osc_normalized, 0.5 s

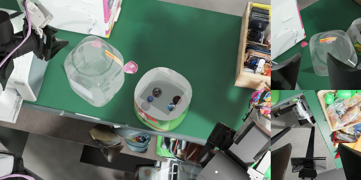R 273 -275 329, 51 -1 -86, -2 -100 1, 87. L 359 275 287, 90 -32 -31, -33 -94 2, 48. Camera -52 -225 1336, 34 21 -92, 53 -85 0

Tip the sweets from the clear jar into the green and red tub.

[0.000, 0.000, 0.000, 0.000, 0.000, 0.000, -1.00, 0.003, -0.001, 0.004, 0.003, -0.004, -0.004, -0.11]
